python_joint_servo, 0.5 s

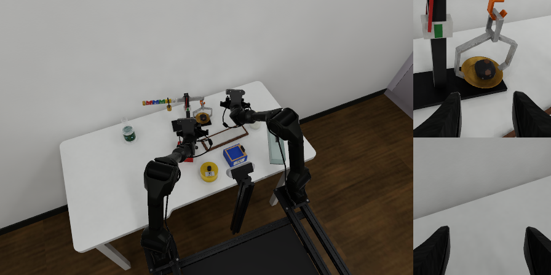R joints 21 113 -67 75 -39 -48, 517 -266 163, 84 -35 -42, -41 -91 -6, 50. L joints -38 113 -66 -21 -22 8, 436 -26 162, 78 -49 -39, -47 -87 16, 35. Camera -316 243 1181, 53 -23 -81, -40 -92 0
right.servo_j([0.367, 1.981, -1.175, 1.310, -0.684, -0.843])
right.gripper.move(0.050)
left.servo_j([-0.659, 1.971, -1.152, -0.369, -0.384, 0.133])
left.gripper.move(0.035)

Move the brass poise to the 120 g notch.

right.servo_j([0.367, 1.981, -1.175, 1.310, -0.683, -0.843])
left.servo_j([-0.581, 2.073, -1.249, -0.574, -0.514, 0.375])
left.gripper.move(0.036)
